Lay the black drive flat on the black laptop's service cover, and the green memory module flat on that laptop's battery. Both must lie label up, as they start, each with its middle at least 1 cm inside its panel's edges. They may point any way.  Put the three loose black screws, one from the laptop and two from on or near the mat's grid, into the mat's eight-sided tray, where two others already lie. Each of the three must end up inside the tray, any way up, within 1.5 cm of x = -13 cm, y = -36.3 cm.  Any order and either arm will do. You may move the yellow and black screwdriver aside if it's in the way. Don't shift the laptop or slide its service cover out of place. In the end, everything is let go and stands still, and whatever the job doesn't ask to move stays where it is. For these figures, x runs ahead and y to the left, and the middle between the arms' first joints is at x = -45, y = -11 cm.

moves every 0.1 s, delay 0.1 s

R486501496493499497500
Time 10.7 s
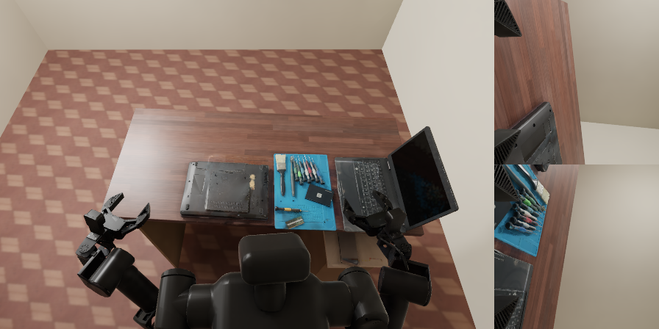C558 R593739372474524594596497528103e588762245 L402741372536525590593502463104e436771276

R471502492486499495500
R477493495492498494500
R478490497493498494492e536495547
R472498493487499494492e584457540
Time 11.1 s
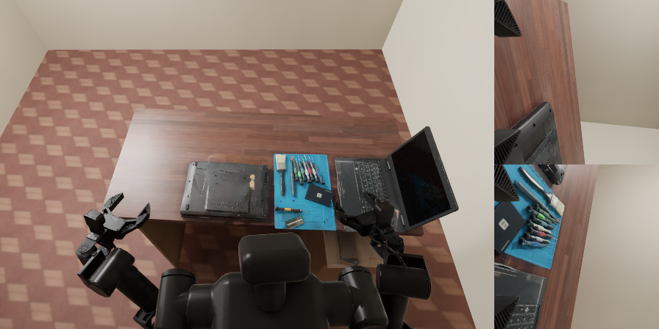C558 R584740370473538588595499530103e597763256 L402741372536525590593502463104e436771276

R480498492488500492493e583449526
R472500484483499491493e603414520
R465500479478499489495e609386528
R471506479478500491500e587398528
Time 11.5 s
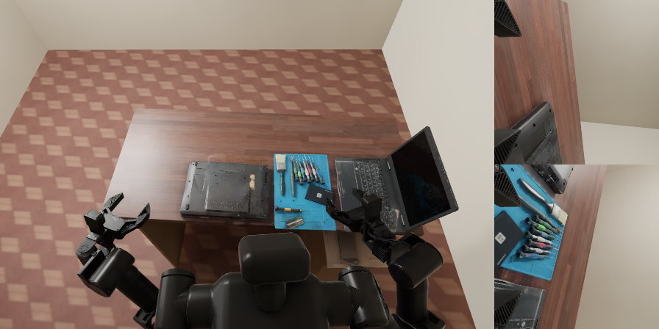C558 R575738371473545585595496532094e616751263 L402741372536525590593502463104e436771276

R471517478474501491495e572390541
R469523480473501490500e552387552
R479520488482499491500e525424540
R481518491488498493495
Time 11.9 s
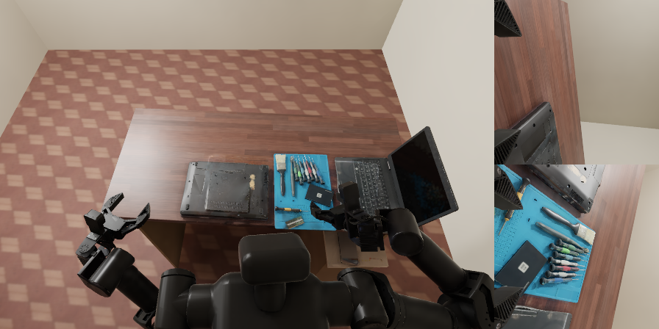C558 R563741365477569569594498533089e640714276 L402741372536525590593502463104e436771276

R475518493487499495495
R478519492488498494500
R483523493490499494495
R482528492490499495500
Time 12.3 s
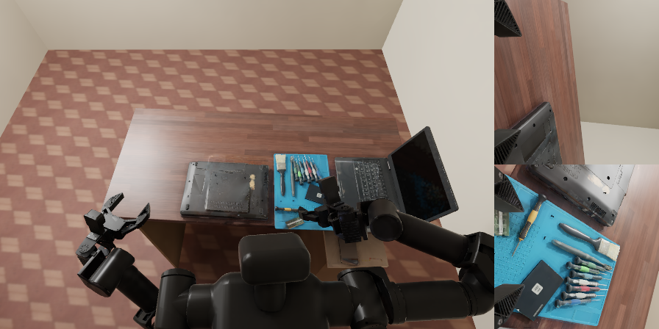C558 R553748363480580556594499535084e640687290 L402741372536525590593502463104e436771276

R482531491489499495500
R488521494492499497500
R491518496495499497500e486490522
R491517497495500498500
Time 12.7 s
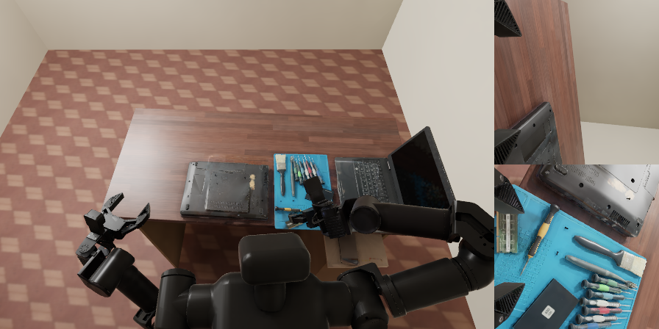C558 R547757361484587546593499536082e632671303 L402741372536525590593502463104e436771276

R491517496495499498500
R493513497496499499500
R494510497497500499500
R496508499
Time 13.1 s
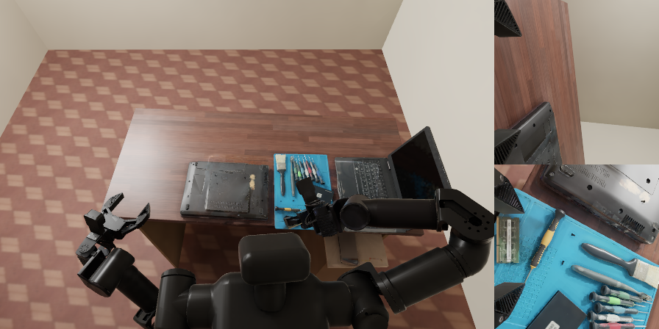C558 R543763359485590540593499537082e628668311 L402741372536525590593502463104e436771276

R497507499498500499500
R497506499
R496505500498500500500
R496506499
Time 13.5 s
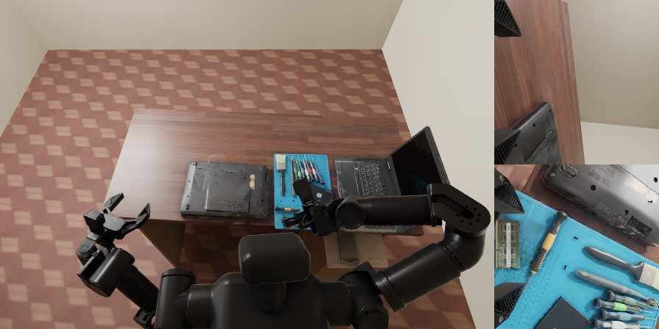C558 R542766359486591538593500536082e625668314 L402741372536525590593502463104e436771276

R497505500499500499500
R498503500
hold
hold
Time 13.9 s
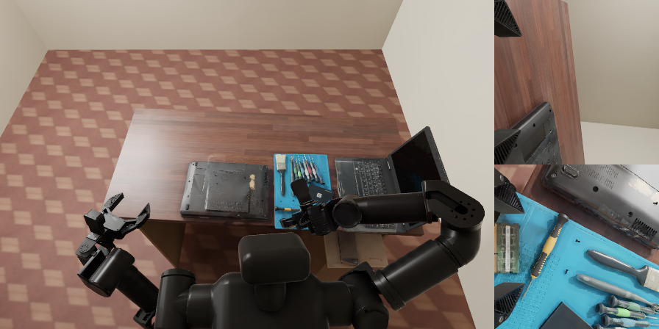C558 R541767359486592537593499537082e623667316 L402741372536525590593502463104e436771276

hold
R501503500
R501505499
R501507498
R500505498
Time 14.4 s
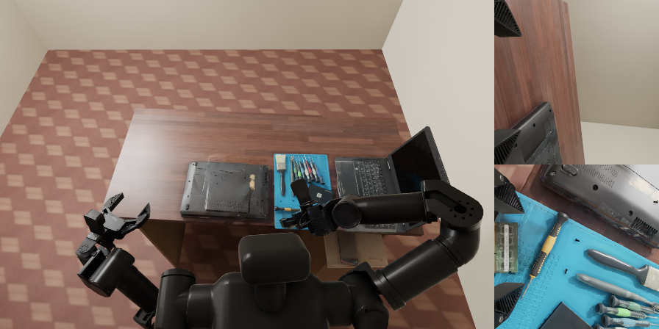C558 R541768359486592537593499536082e623668317 L402741372536525590593502463104e436771276

R501506498
R501506498
R501508497
R500505498
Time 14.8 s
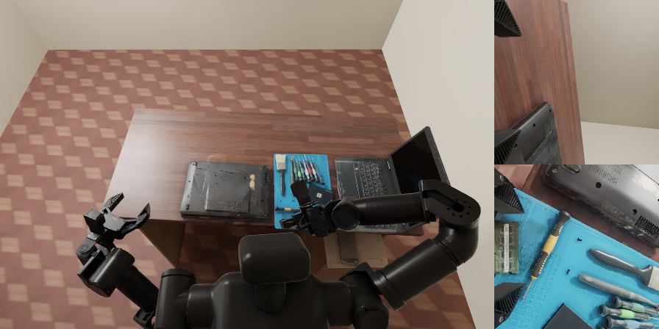C558 R541770359486592537593499536082e623669318 L402741372536525590593502463104e436771276

R500505497
R500506498
R501507497
R501506498
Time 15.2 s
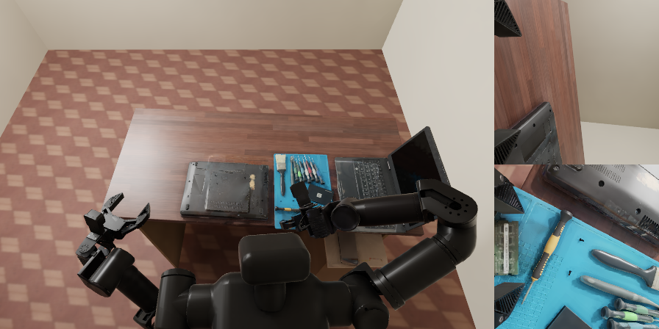C558 R541772359486592537593499536082e623670318 L402741372536525590593502463104e436771276

R500505498
R500504499
R501505499
R501505499
